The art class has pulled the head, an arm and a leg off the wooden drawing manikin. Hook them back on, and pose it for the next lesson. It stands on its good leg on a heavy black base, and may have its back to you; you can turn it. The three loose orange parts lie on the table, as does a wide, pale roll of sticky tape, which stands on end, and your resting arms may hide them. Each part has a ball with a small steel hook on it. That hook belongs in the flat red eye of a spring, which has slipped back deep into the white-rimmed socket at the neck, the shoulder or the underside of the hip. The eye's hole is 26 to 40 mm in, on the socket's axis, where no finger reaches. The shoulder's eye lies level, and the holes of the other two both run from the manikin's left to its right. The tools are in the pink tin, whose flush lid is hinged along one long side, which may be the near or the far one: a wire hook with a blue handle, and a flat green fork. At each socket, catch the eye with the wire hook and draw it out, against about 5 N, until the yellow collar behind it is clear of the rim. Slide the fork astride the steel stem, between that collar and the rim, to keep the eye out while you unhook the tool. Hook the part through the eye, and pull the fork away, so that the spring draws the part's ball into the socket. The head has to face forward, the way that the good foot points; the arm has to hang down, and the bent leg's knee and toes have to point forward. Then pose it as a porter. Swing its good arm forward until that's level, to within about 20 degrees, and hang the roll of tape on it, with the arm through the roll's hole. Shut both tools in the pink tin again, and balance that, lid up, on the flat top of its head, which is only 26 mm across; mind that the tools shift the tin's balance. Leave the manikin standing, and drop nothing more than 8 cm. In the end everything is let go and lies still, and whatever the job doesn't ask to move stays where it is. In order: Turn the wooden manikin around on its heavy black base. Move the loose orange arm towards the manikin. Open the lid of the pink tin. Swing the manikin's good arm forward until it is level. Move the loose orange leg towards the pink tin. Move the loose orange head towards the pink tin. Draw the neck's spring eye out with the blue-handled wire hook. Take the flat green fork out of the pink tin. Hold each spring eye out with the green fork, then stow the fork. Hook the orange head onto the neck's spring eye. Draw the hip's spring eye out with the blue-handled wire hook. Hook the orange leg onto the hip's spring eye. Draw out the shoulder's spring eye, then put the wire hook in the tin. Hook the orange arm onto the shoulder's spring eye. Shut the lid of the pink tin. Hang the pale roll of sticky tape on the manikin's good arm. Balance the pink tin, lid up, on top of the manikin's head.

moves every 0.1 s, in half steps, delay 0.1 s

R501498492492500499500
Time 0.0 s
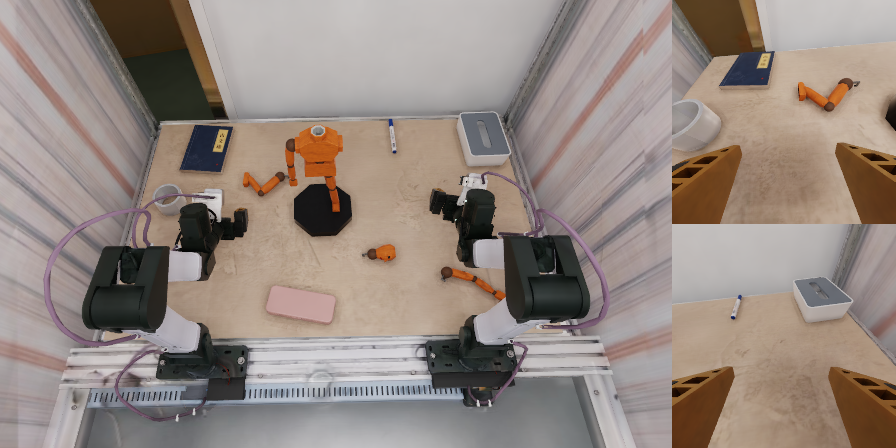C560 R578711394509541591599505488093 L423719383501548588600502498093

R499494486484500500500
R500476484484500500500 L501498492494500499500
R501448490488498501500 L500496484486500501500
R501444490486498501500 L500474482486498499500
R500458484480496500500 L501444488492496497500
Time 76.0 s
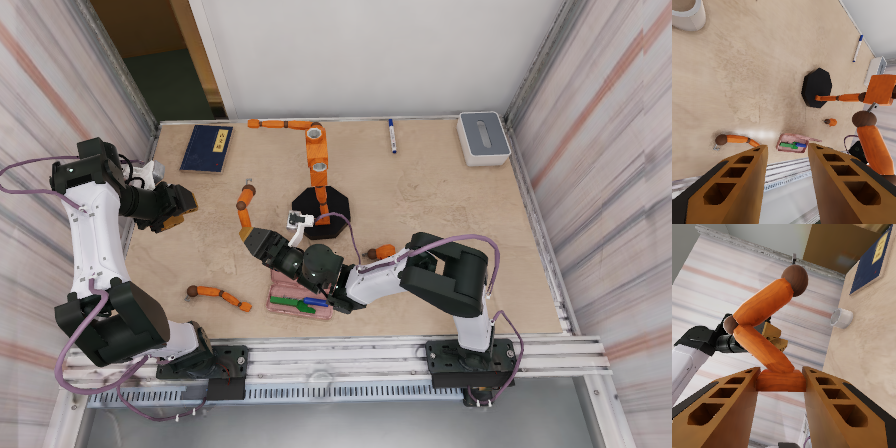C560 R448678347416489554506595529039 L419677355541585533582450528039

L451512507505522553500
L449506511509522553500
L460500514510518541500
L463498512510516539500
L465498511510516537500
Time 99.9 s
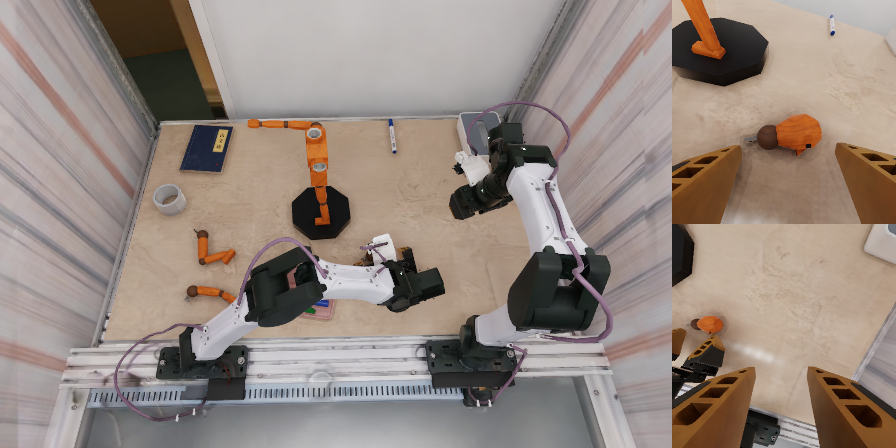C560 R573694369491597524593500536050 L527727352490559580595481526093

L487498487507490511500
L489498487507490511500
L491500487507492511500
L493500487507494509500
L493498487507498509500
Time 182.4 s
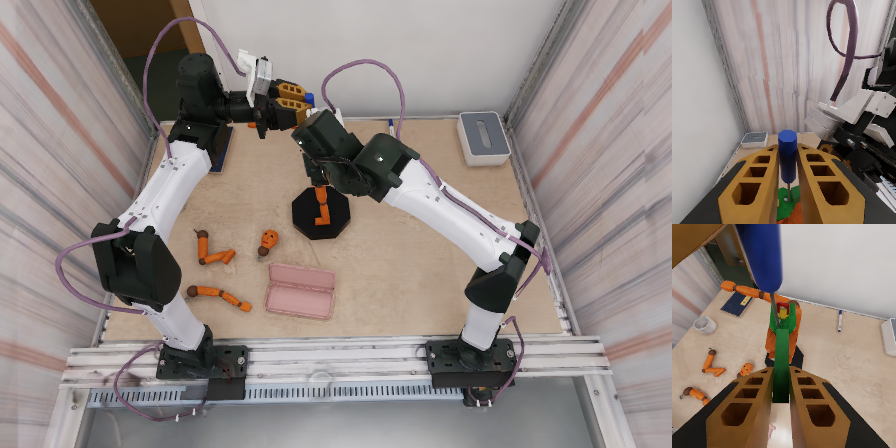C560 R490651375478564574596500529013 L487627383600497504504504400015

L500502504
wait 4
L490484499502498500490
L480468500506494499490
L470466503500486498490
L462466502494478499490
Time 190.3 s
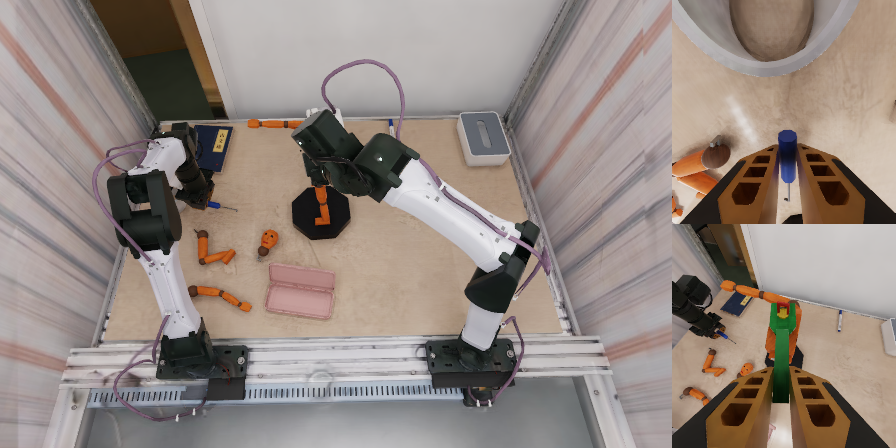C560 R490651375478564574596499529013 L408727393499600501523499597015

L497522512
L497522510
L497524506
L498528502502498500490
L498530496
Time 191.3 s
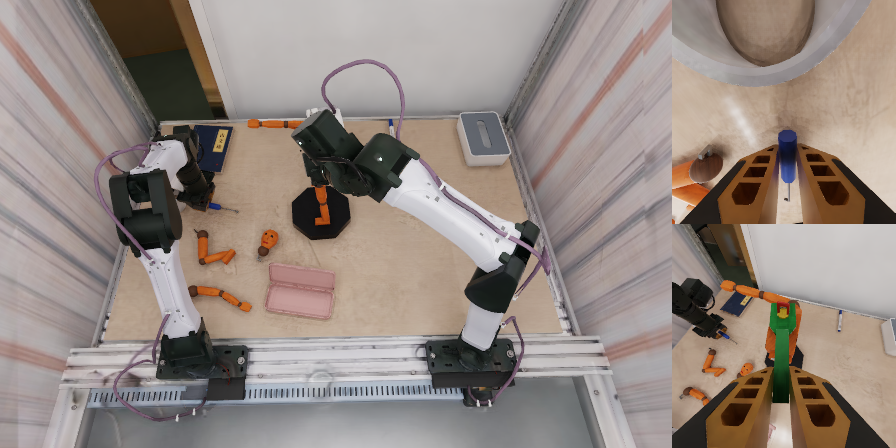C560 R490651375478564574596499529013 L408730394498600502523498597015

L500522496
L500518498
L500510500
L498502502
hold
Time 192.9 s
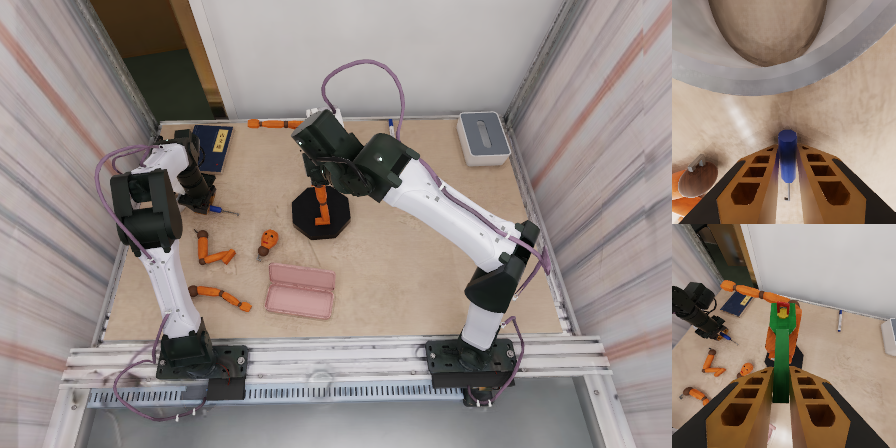C560 R490651375478564574596499529013 L408733394498600502522499598026

hold
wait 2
L503470490496502498500
L504444482492504497500
L510422483496516500500
L515408487506526501500
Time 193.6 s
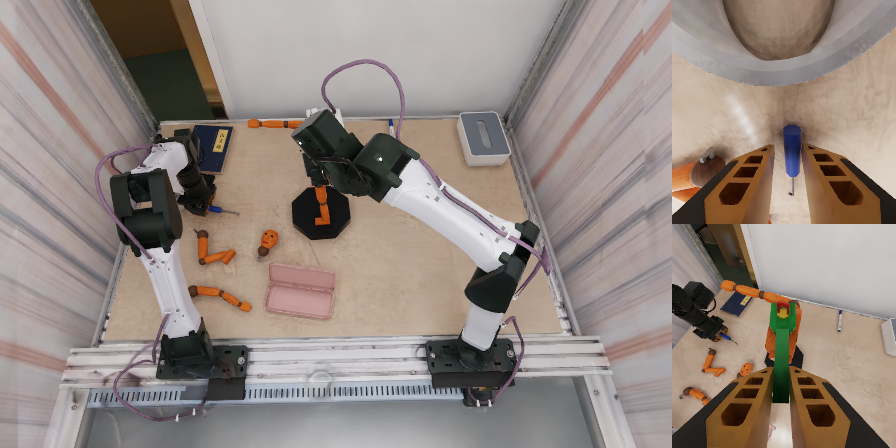C560 R490651375478564574596499529013 L408730392499600498522502597026

L527418475510540501500
L533426467514550501500
L541446452510556501500
L549464449506558501500
L552474457506560501500
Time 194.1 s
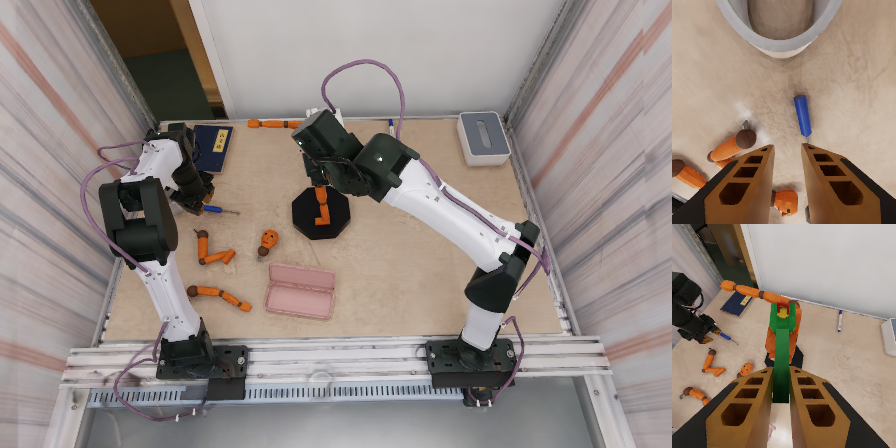C560 R490651375478564574596499529013 L411720385499600501540500591026

L552476463508560499500
L551476469510558499540
L553476475510558499540
L554478479512558499522
L556482481512558499500
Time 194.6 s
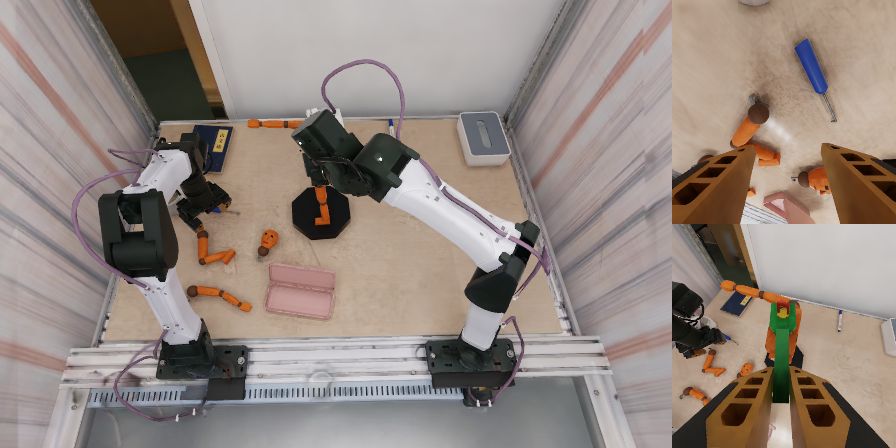C560 R490651375478564574596499529013 L419718375499600499567502574065

L556486481510558499500
L556486485512558499500
L555488489512558497500
L553490489512558497500
L555490493512558497500
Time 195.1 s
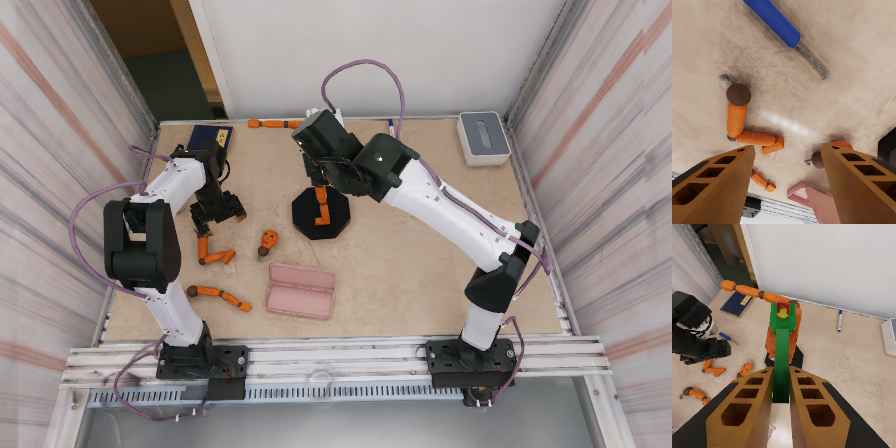C560 R490651375478564574596499529013 L428718369499600499587502550066

L557492496512558497500
L559492498512558497500
L556492500514558497500
L556490500514558497500
L556488502514558497500
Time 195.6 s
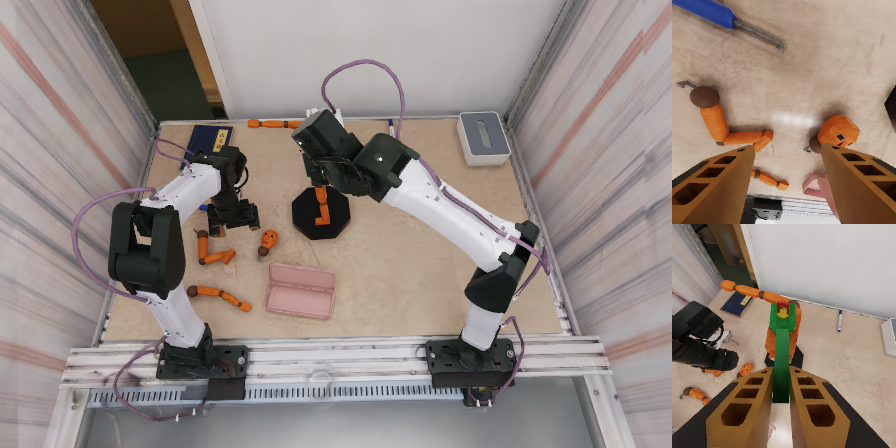C560 R490652375478564574596499529013 L437718366499600499598501520066

L556488504516556498500
L556488506517556496500
L554488505517556496500
L549486509517552496500
L539486508515542495500
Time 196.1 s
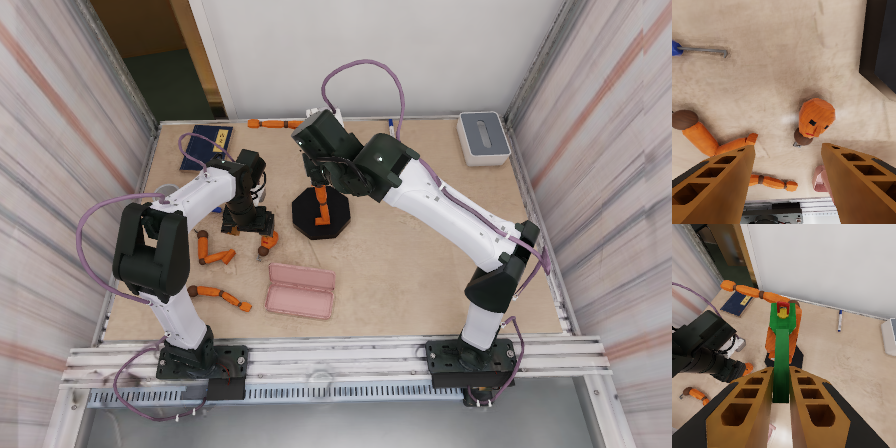C560 R490652375478564574596499529013 L445719365499600502599501490066

L535484510515536495500
L533484509515532493500
L535482510515530493500
L531482511515524493500
L531482509515524493500
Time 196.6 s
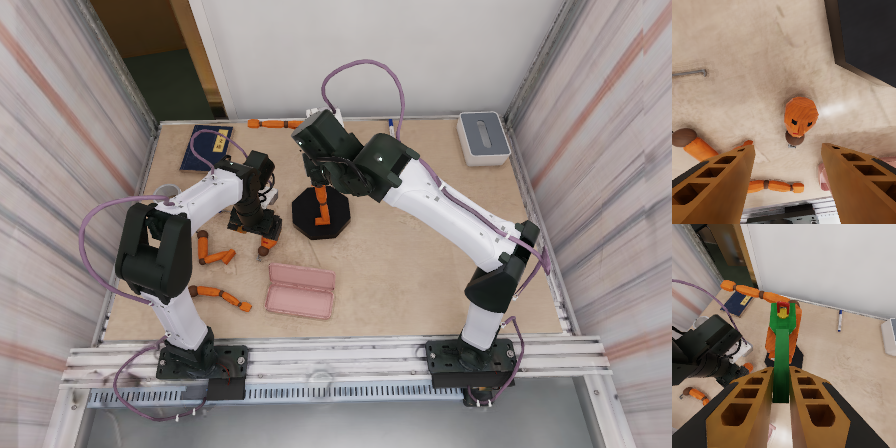C560 R490652375478564574596499529013 L449719364500600503596501473066

L531482511515524493500
L529482511515522493500
L527482511515518493500
L525480511515516493500
L523480510513514493500
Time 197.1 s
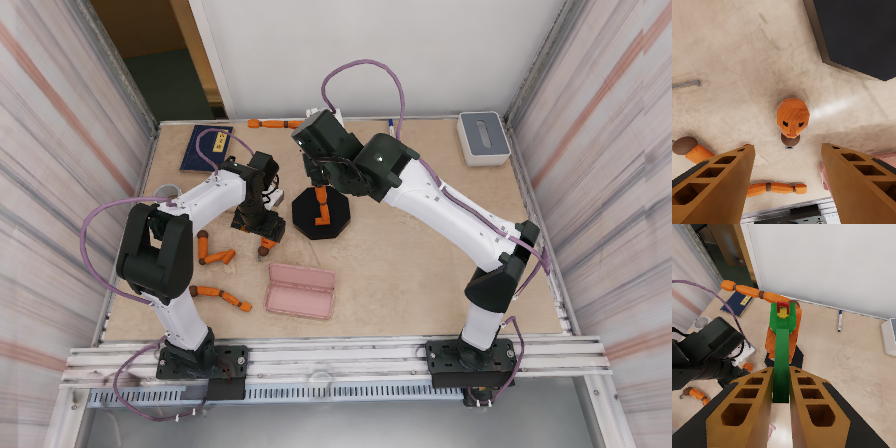C560 R490652375478564574596499529013 L451718364501600504594501466066

L521482510513512493500
L521482510513510493500
L521482510513510493500
L521482510513510493500
L515486508511508493500
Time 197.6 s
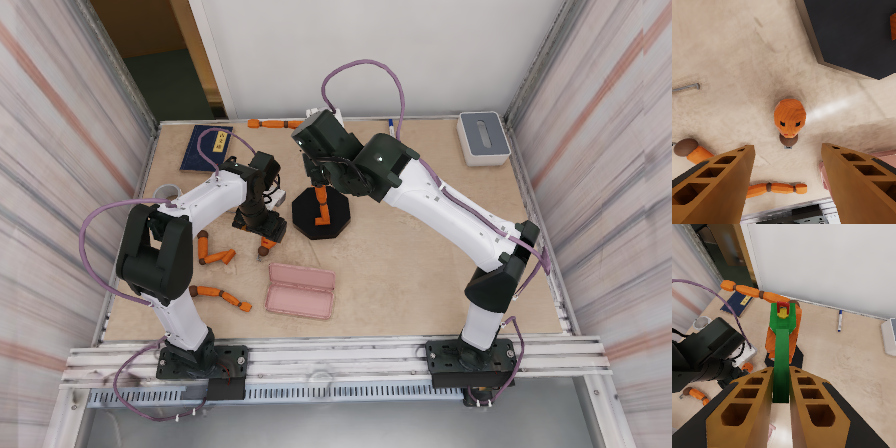C560 R490652375478564574596499529013 L452718364501600506593501463066

L510492505507504495500
L506500501
L502504498
L502504498
L502504498
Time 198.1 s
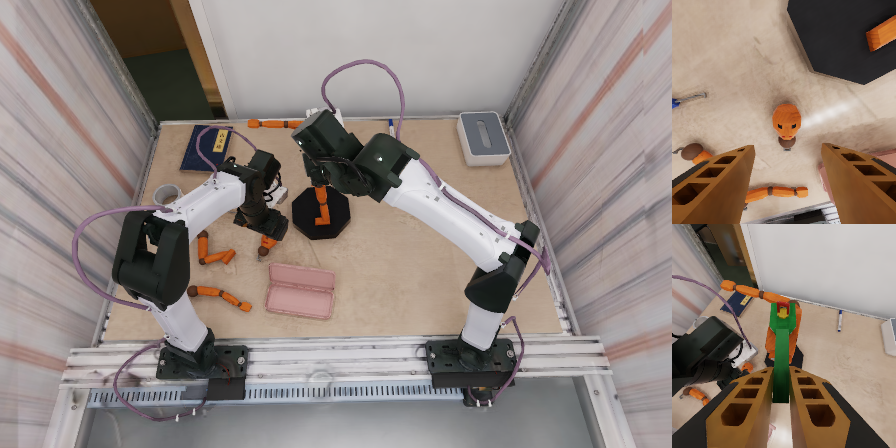C560 R490652375478564574596499529013 L453716365503599510592501461066

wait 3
L505524511502500498500
L506542521504502496500
L506544523504502496500
L504550519
L503552514498500500500
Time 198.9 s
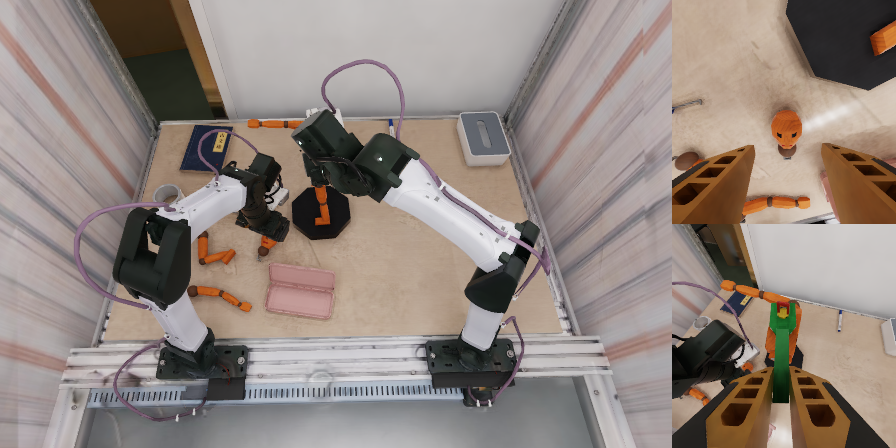C560 R490652375478564573596499529013 L454719367505599513592501460066

L499548508
L497544506
L498540504
L498538504
L496538502494500501500
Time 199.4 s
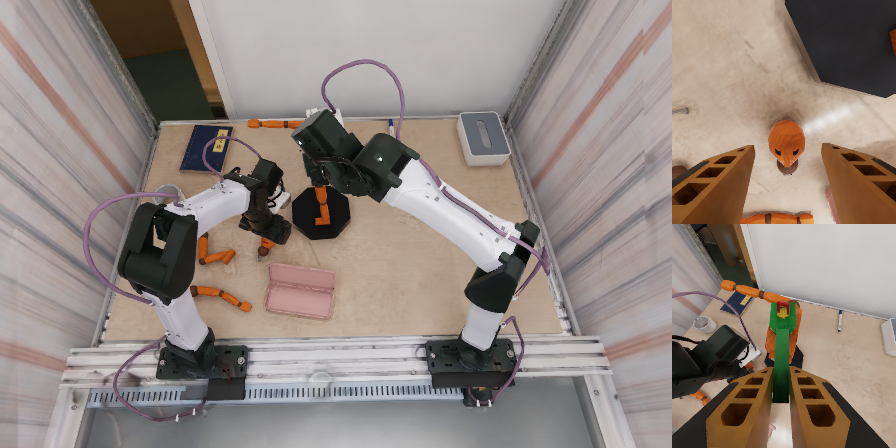C560 R490652375478564573596499529013 L454725368505599514592501460066

L494538499492500503500
L494538497492498503500
L492538495492498503500
L492532495492498503500
L492524495494498501500
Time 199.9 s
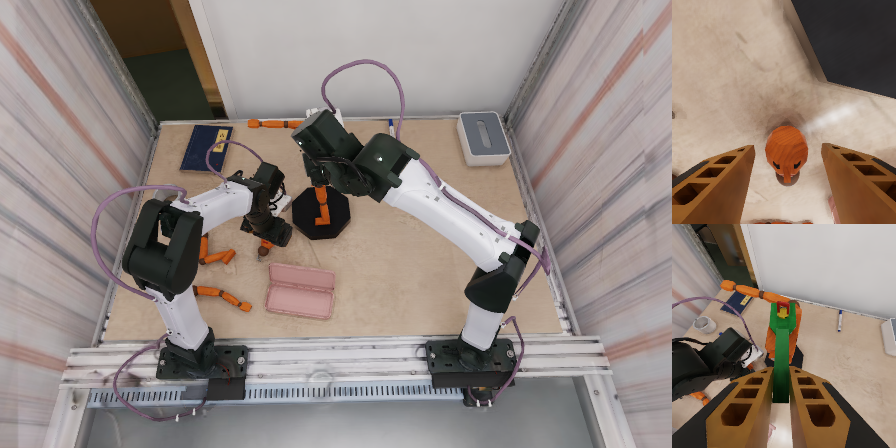C560 R490652375478564573596499529013 L454728368505599512591501459066

L494520497494498501500
L494520497494498501500
L494518497494498501500
L494518497494498501500
L496516498
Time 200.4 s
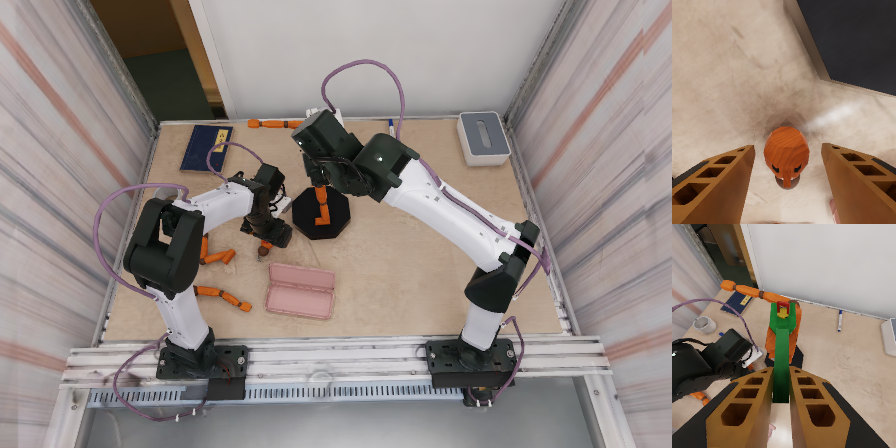C560 R490652375478564573596499529013 L454730367504599511591501459066

L498510500
L498504502
hold
hold
hold
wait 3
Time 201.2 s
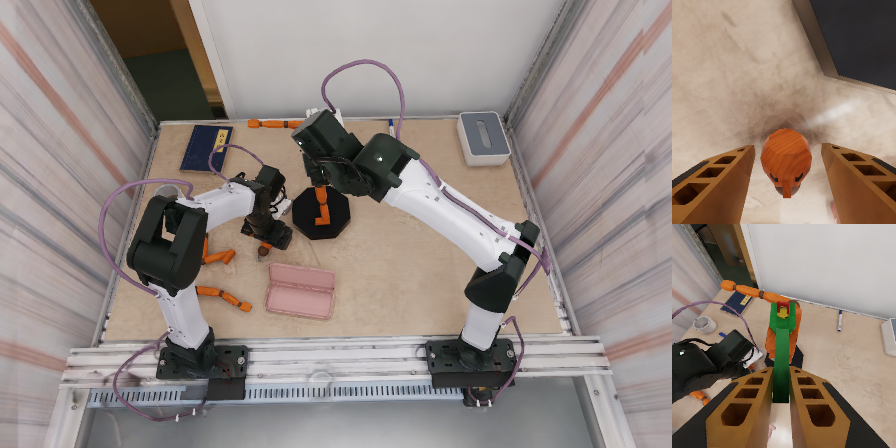C560 R490652375478564573596499529013 L454731367504600509592500460066

hold
hold
L502498502500500500460
L502498502500500500460
L502498502502500500460
L502496502502500500462
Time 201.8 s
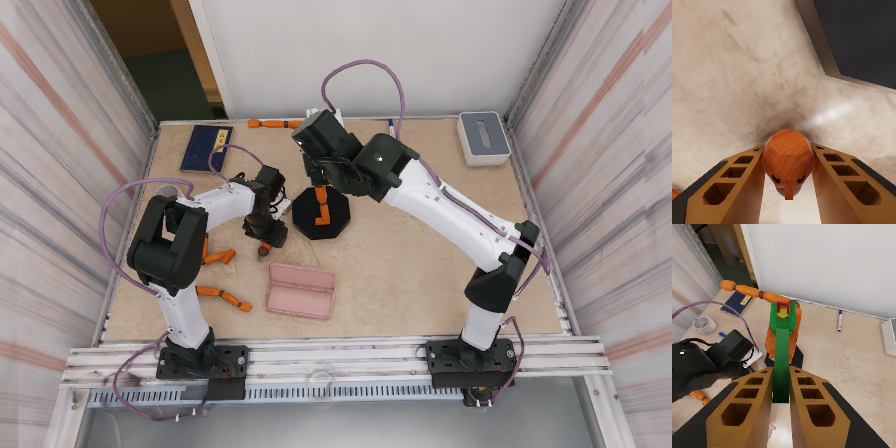C560 R490652375478564573596499529013 L454732367504600509592500460040

L502496502502500500462
L502496502502500500462
L497472490496502502490
L494446477492502503490
L500416478494506499490
L507394471498510496490
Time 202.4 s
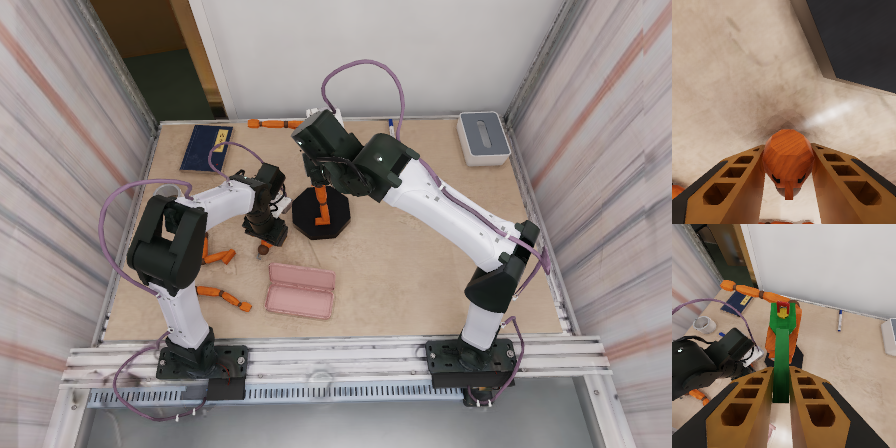C560 R490652375478564573596499529013 L454728367503600507591500460040

L511374469505514490490
L513362467509516487490
L511362471512520485490
L511364471512522483490
L509368475516526481490
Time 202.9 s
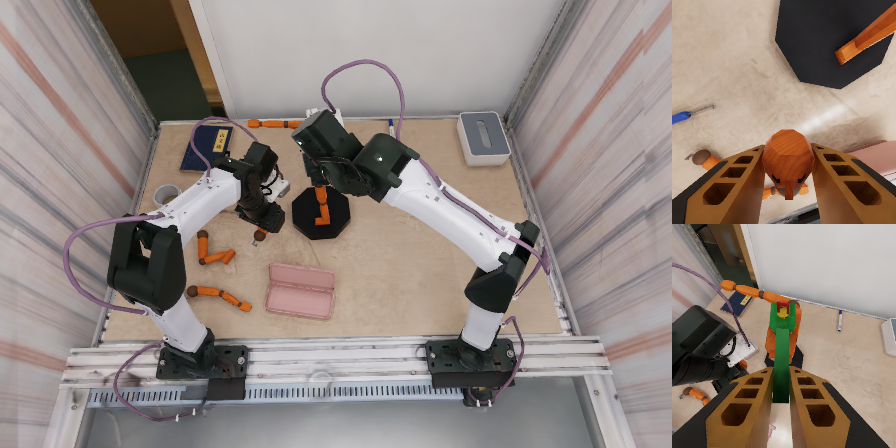C560 R490652375478564573596499529013 L456707367511598515589497454040

L508368477520528480490
L506368482524530476490
L501368492529530475490
L498378498531530473490
L498388502533532471490
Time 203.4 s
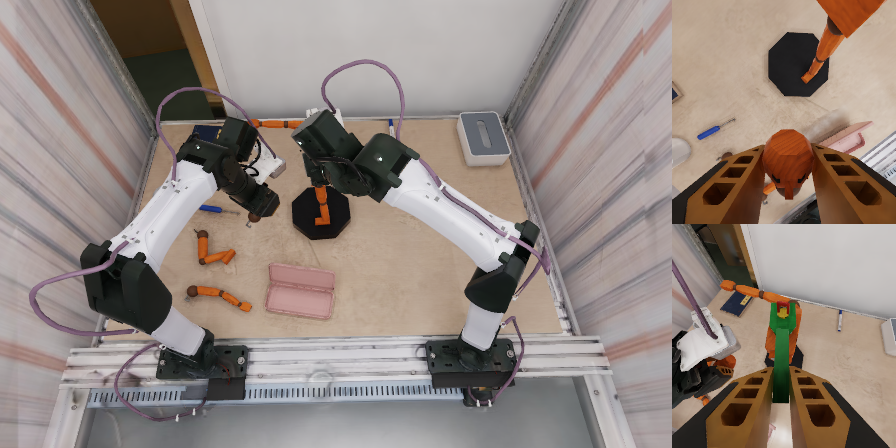C560 R490652375478564573596499529013 L457685368526593527580494440040

L500398502535534471490
L502402504537534472490
L503404508539534470490
L505402515541534468490
L506402521545534468490
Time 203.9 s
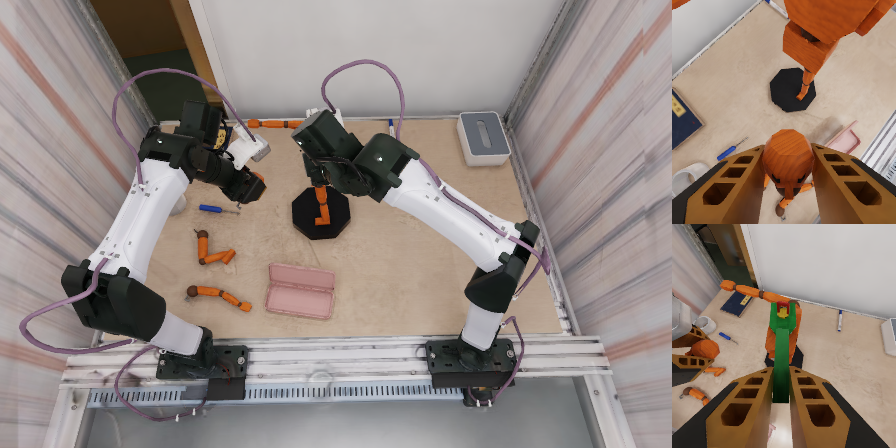C560 R490652375478564573596499529013 L453671371546581536568493427040

L508404523548534467490
L510408525550534467490
L510412525550534467490
L511414529550534467490
L513418529548534467490
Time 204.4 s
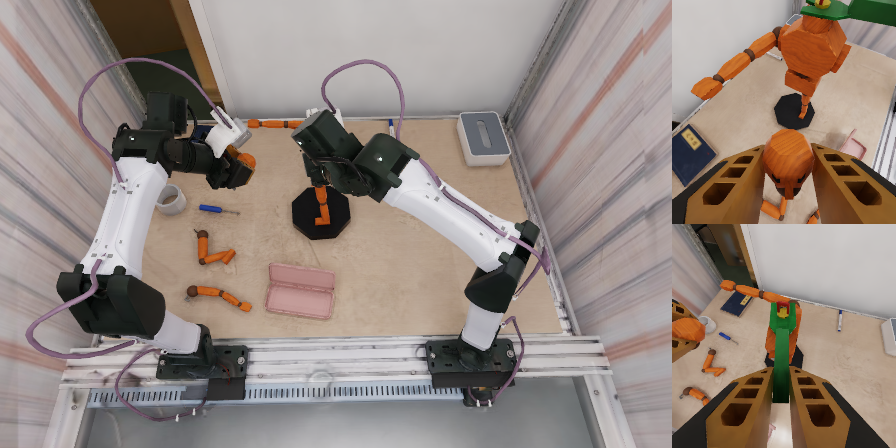C560 R490652375478564573596499529013 L451662376563566542558497418040

L517424534546534466490
L519432536542534466490
L523436536538534466490
L525432537538534464490
L535428534536534463490
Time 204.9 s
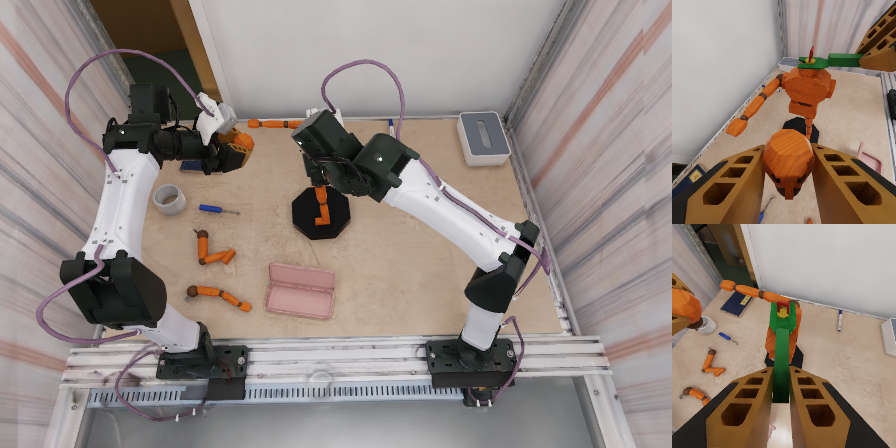C560 R490652375478564573596499529013 L452655384579545541545503411040

L543426532532534463490
L553422531528534463490
L563420530522534462490
L578418522514534465490
L589418515505532466490
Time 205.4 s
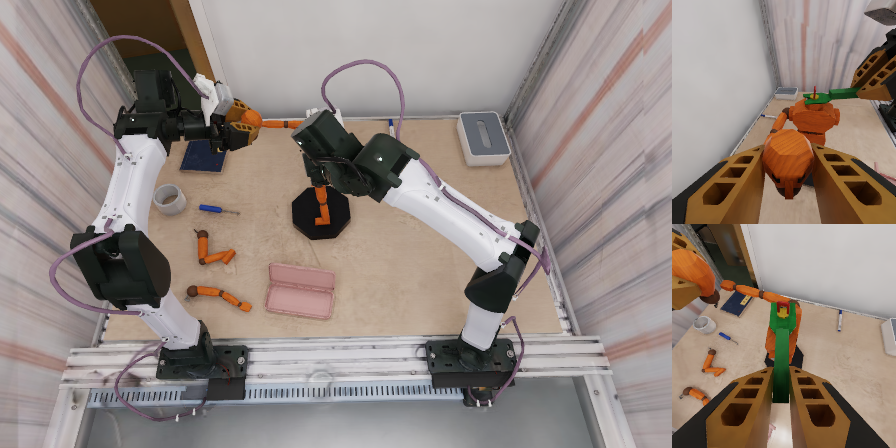C560 R490652375478564573596499529013 L458647393591524533532508406040

L568432503504524476490
L566436499500522480490
L568436501496520481490
L566442501496518483490
L575446495491520485490
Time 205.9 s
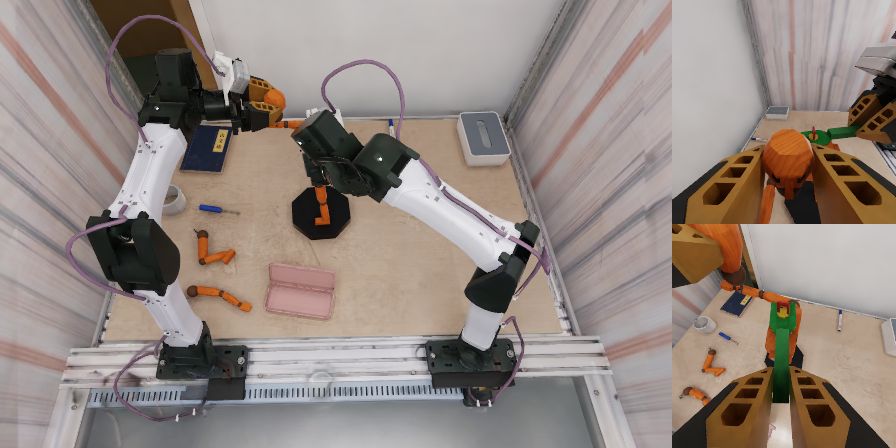C560 R490652375478564573596499529013 L473637397597512520520504402040

L573448493491518487490
L559452494495514489490
L555458489497514490490
L547462491499512492490
L543466494501510494490
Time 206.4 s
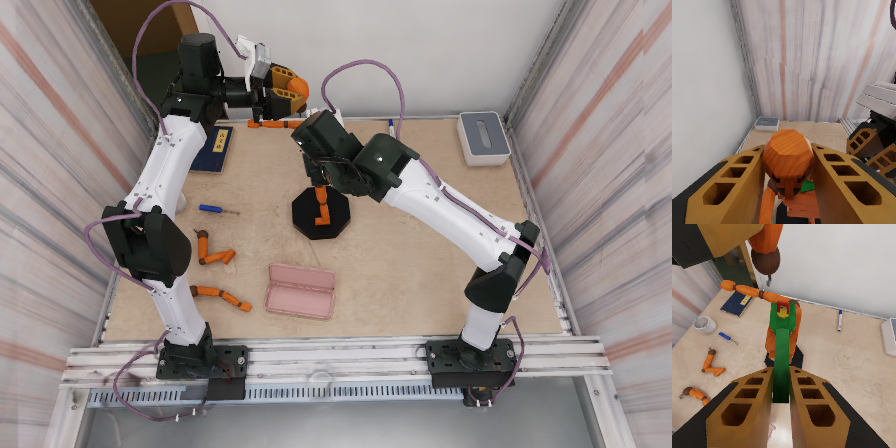C560 R490652375478564573596499529013 L483631397599507513513499401040

L533480489505508494490
L526492484507506495490
L518504484506504497490
L514508481
L510496477506502497490
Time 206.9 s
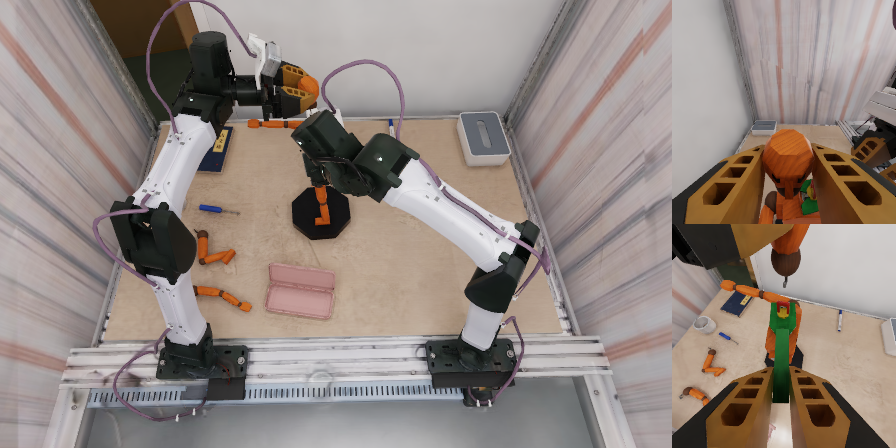C560 R490652375478564573596499529013 L487634398599506510510498401040

L509490473508502497490
L507484469506502497490
L506478464508502497490
L506468464510502497490
L505464466510502497490
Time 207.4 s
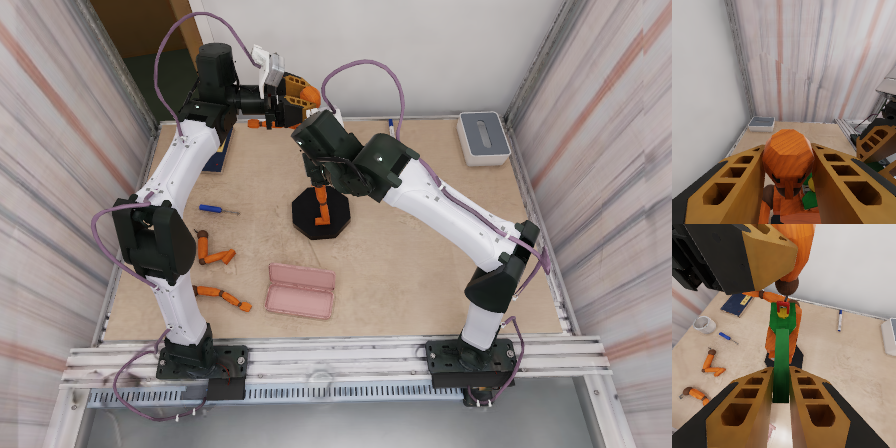C560 R490652375478564573596499529013 L487639397599507510510496401040

L507462471510502497490
L507464471510502497490
L507464471510502497490
L507464471510502497490
L507468475508500497490
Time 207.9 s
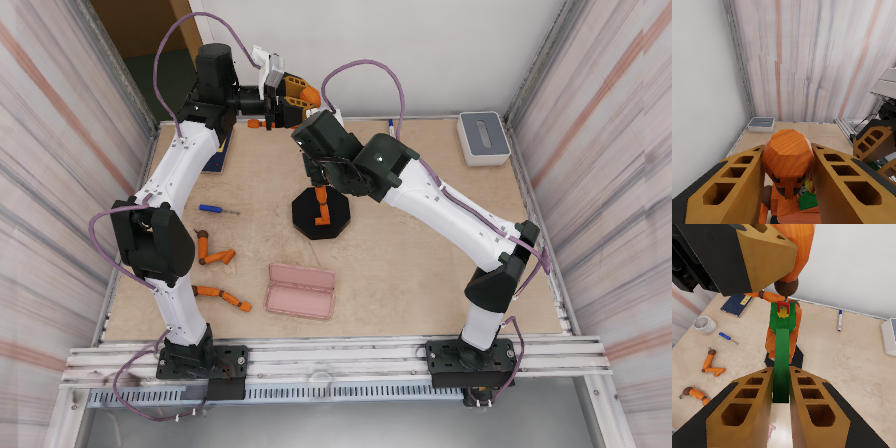C560 R490652375478564573596499529013 L488636396599506509509498400040

L503480486
L500496498
L499508508
L499514510
L499510510
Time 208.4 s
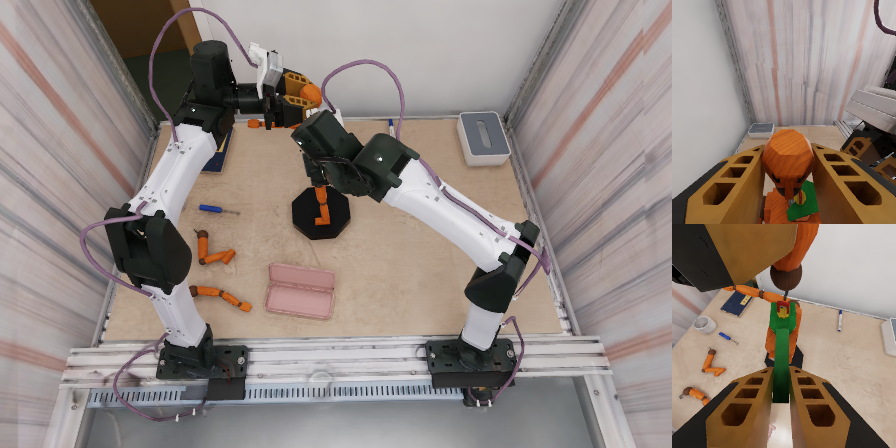C560 R490652375478564573596499529013 L488632393600504509509501400040

L499510508
L499508506
L499508506
L499508506
L500508504
L500508504
L500508502
L500510498
L501510494496502502490
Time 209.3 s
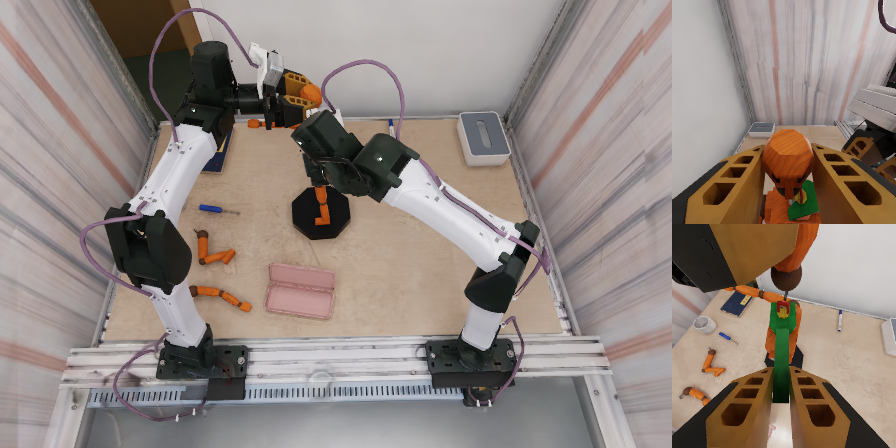C560 R490652375478564573596499529013 L488633393599505509509500400040

L501506490
L501498490
L501498490
L501496490
L501496490
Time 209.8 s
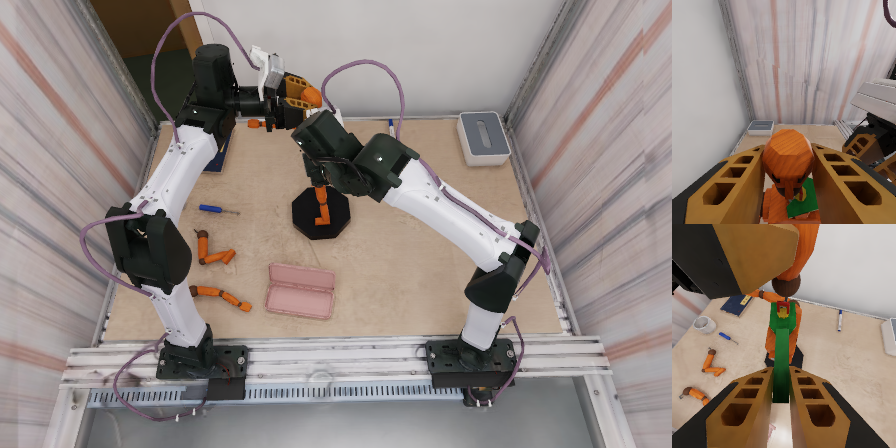C560 R490652375478564573596499529013 L488635393599505509509499400040

L501496490
L501496490
L501496490
L501496492
L501494492
L501492492
L501492492
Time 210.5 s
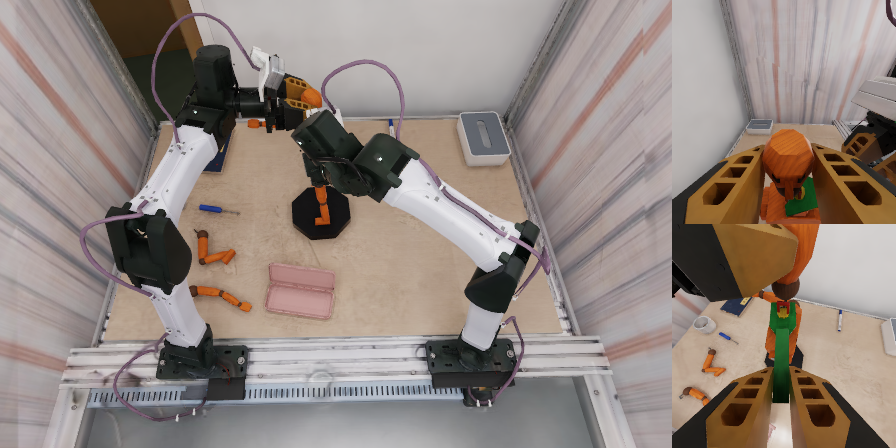C560 R490652375478564573596499529013 L488635393599506509509497400040

L501492494
L501492494
L500496496
hold
hold
